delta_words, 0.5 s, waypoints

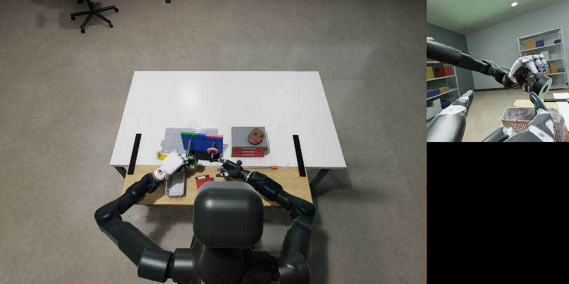R -6 1067 525, -90 -29 -31, -37 16 92, 76, tips 8 75 177, 7 168 187, -5 90 119, -23 94 124, -42 95 121. L -124 1082 571, 70 55 46, 47 -84 29, 29, tips -14 109 165, -14 164 173, 1 110 113, 22 112 112, 38 116 113. Camera 1257, -1 85 53, 100 1 0

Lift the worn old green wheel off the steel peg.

R right 1 up 3 away 1 tipaway 0 close 4i500500500l500500500 L right 19 up 11 near 19 tipnear 14 cw 2 tipright 17 close 29t500500500i500501500l500500500
